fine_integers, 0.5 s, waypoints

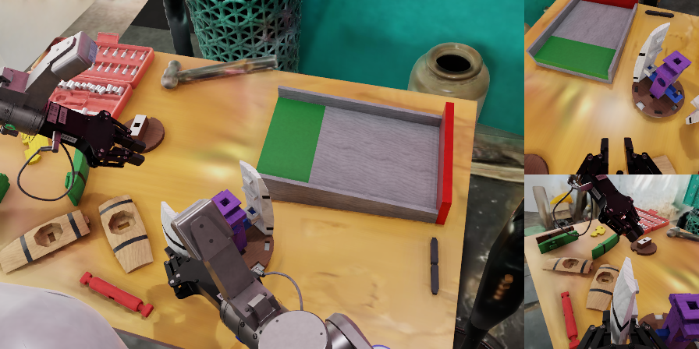R 334 16 126, 58 74 -35, 78 -63 -2, 19. L 471 120 149, 20 -72 -67, -96 -27 0, 18. Camera 12 -202 725, 60 17 -78, 19 -98 -8
33380,1637,12557,-20173,-9442,-13886,1888,47055,12008,14916,19873,-15058,8857,1817

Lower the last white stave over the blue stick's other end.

34889,962,11212,-20086,-9695,-14015,0,47035,12014,14911,19886,-15063,8856,1767
